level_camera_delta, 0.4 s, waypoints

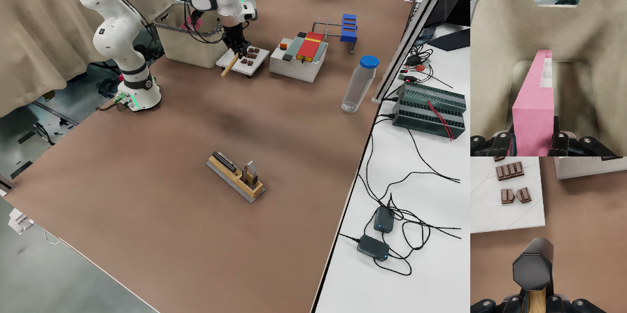R -4 635 1013, 14 97 22, 83 1 -56, 19. L -226 645 1343, -48 85 23, 39 -3 92, 33. Camera 851, -3 81 59, 100 3 0

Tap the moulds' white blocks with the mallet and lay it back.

R500500500500499500482 L524529488494501495467
